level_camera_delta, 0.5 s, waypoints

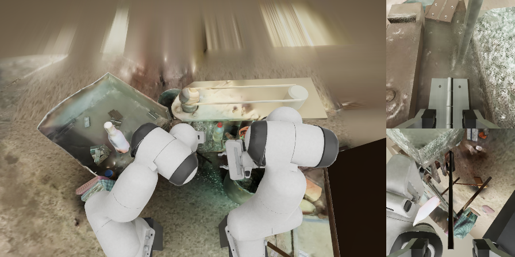R 136 1020 406, -94 34 9, 17 67 -72, 40. L -34 1108 580, 0 90 44, 100 0 -1, 25. Camera 1143, 0 86 50, 100 0 0

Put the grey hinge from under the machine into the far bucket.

R517491494499500503501 L501503502500500500501
